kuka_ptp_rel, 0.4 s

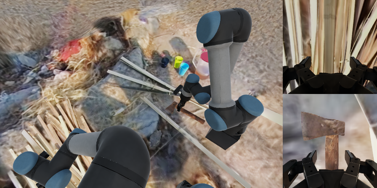R joints -213 -51 152 -187 -84 -33, 314 -267 56, -1 13 -99, -1 -99 -13, 60. L joints -164 -52 99 -135 -90 16, 561 554 167, -2 0 -100, 1 -100 0, 85. Camera 157 405 1042, 38 -47 -80, -78 -63 0

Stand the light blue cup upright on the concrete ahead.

R: PTP_REL {A1 -0.02, A2 -5.76, A3 0.46, A4 5.38, A5 0.03, A6 -0.02}
R: GRIP(84.9)
L: GRIP(84.5)
